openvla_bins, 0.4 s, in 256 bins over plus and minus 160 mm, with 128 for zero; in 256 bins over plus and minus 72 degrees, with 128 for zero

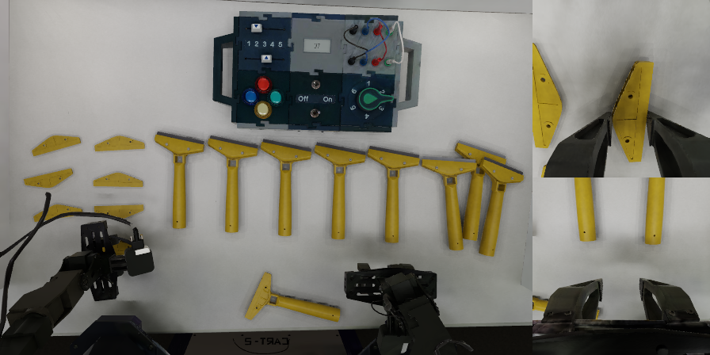R 211 175 777, 0 -7 100, 100 2 0, 44. L -320 153 872, 1 -9 100, 11 99 9, 29. Camera 875, -1 8 -100

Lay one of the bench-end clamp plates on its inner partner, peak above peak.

128 128 128 128 128 128 159 128 127 129 128 128 128 152
